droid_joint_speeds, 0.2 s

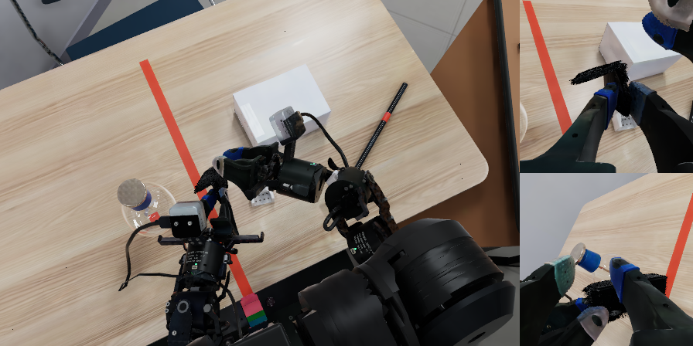R joints -19 9 4 108 59 25 -41, 277 -50 205, 69 70 -21, 37 -59 -72, 28. L joints 25 -7 29 105 -10 -1 7, 243 -26 159, 80 -51 -31, -43 -85 30, 9. Camera 43 -4 872, 27 -13 -95, -43 -90 0

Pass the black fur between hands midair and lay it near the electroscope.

[-0.36, 0.20, 0.28, 0.30, 0.35, 0.09, -0.10, 0.71, 0.14, 0.13, -0.05, 0.43, -0.27, 0.32, 1.04, 1.00]
